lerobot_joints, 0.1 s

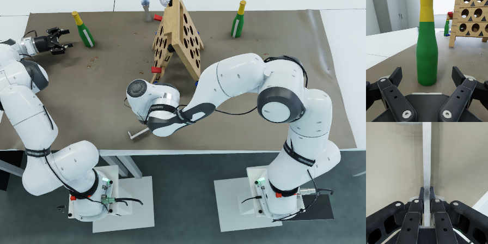R joints 23 25 46 -115 -25 130 144, 229 140 30, 2 -1 -100, -86 -50 -1, 10. L joints 26 56 4 -75 -80 80 132, 692 547 74, 33 -94 -9, -94 -33 -1, 87. Camera -228 -16 1160, 39 1 -92, -1 -100 -2
{"right_j1.pos": 23.3, "right_j2.pos": 25.3, "right_j3.pos": 45.8, "right_j4.pos": -114.9, "right_j5.pos": -25.0, "right_j6.pos": 130.3, "right_j7.pos": 144.2, "right_grip.pos": 12, "left_j1.pos": 25.7, "left_j2.pos": 55.7, "left_j3.pos": 4.3, "left_j4.pos": -74.5, "left_j5.pos": -80.1, "left_j6.pos": 80.1, "left_j7.pos": 132.0, "left_grip.pos": 100}

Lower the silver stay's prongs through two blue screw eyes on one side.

{"right_j1.pos": 21.5, "right_j2.pos": 17.7, "right_j3.pos": 48.0, "right_j4.pos": -117.7, "right_j5.pos": -27.8, "right_j6.pos": 127.7, "right_j7.pos": 132.3, "right_grip.pos": 0, "left_j1.pos": 25.7, "left_j2.pos": 55.7, "left_j3.pos": 4.3, "left_j4.pos": -74.5, "left_j5.pos": -80.1, "left_j6.pos": 80.1, "left_j7.pos": 132.0, "left_grip.pos": 100}
